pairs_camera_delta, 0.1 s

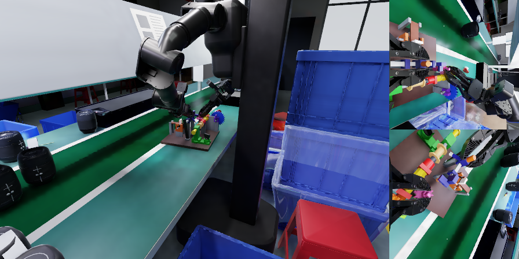R 44 -99 1303, -70 70 14, -26 -44 86, 16. L -30 -88 1171, 29 15 95, 94 14 -31, 20. Camera 533, 0 -92 -38

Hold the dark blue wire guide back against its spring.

R: position x=+1 y=+1 z=+1 rotation rx=+0.0 ry=+0.0 rz=+0.1 grip=+12 | L: position x=+0 y=+0 z=+0 rotation rx=+0.1 ry=+0.0 rz=+0.0 grip=-20
